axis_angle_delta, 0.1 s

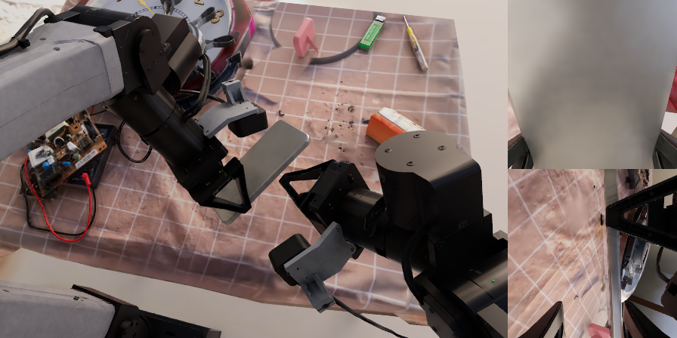R 221 29 128, 35 76 -54, 21 50 84, 40. L 218 122 103, -18 -49 -85, -58 -65 50, 79. Camera 61 -3 549, 39 20 -90, 23 -97 -12

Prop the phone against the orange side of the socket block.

right position: 0.7 1.9 1.0; rotation: 0.24 -0.45 0.86 1.1; gripper: 4.0
left gripper: 3.8
